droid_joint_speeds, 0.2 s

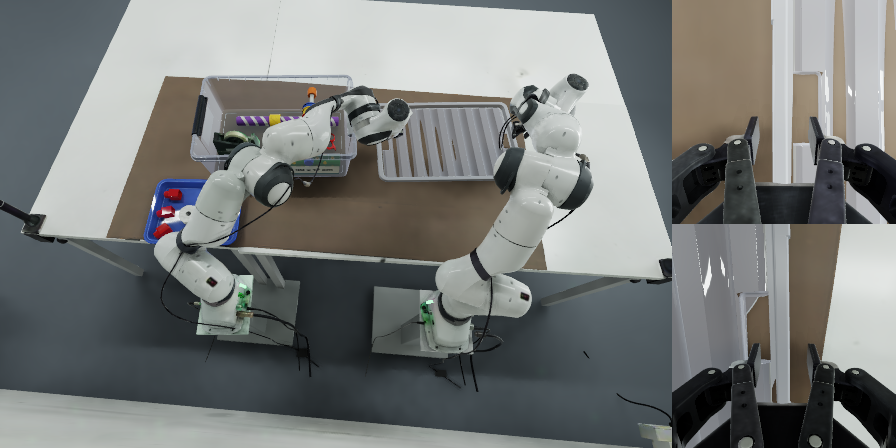R joints -16 33 -11 -90 13 132 -35, 682 -695 58, 17 0 -99, 8 -100 1, 45. L joints -37 48 -21 -67 41 124 -71, 623 -135 61, 41 4 -91, 9 -100 0, 44. Camera -240 -4 1171, 39 2 -92, 7 -100 1

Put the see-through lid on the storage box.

[0.04, 0.01, -0.05, 0.02, 0.06, -0.03, -0.01, 0.49, 0.01, -0.01, 0.00, -0.02, 0.00, 0.01, 0.00, 0.49]
